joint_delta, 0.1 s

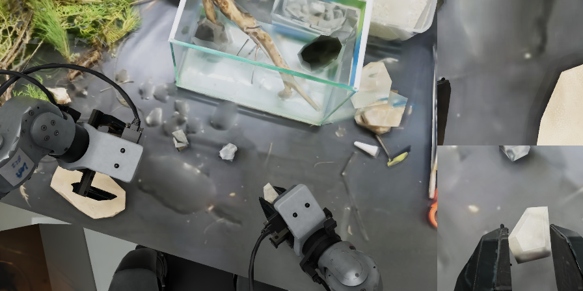R joints 20 -22 6 -48 0 48 31, 193 -109 48, 61 47 -64, 61 -79 1, 21. L joints -58 68 -61 -6 -16 12 -67, 236 111 61, -16 -45 -88, -94 33 0, 79. Camera 149 7 713, 18 -6 -98, 0 -100 6

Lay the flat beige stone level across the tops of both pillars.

R441487508515509534523479 L534520523488524463479501
